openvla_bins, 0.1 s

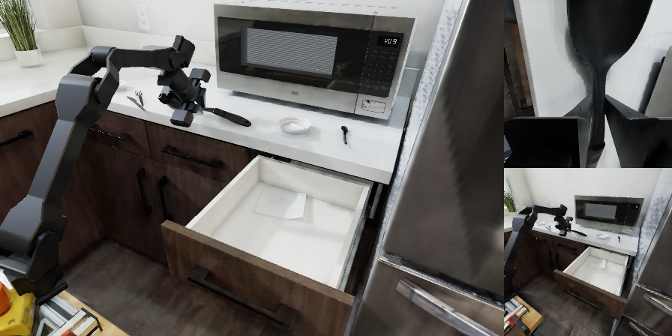R -159 -182 979, 29 36 89, 30 -91 28, 11. Camera 391, 2 -85 -53

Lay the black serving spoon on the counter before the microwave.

128 128 128 128 128 128 0
